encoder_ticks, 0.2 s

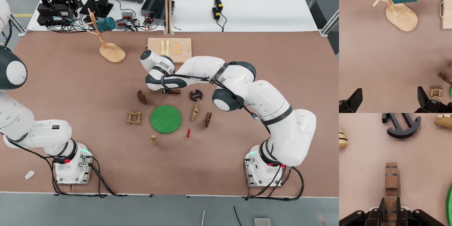R joints 58 55 -6 -70 -6 109 147, 426 -3 24, -1 -33 -94, -100 0 1, 21. L joints 6 -1 -14 -86 2 84 -6, 534 473 496, -4 2 -100, -4 -100 -2, 90. Camera -281 -27 1123, 44 2 -90, 2 -100 -1
2707,2672,1985,1250,1976,3288,3725,21,2112,2042,1890,1068,2071,3005,1985,90

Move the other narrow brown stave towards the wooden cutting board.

2715,2681,1975,1261,1979,3286,3715,0,2112,2042,1890,1068,2071,3005,1985,90
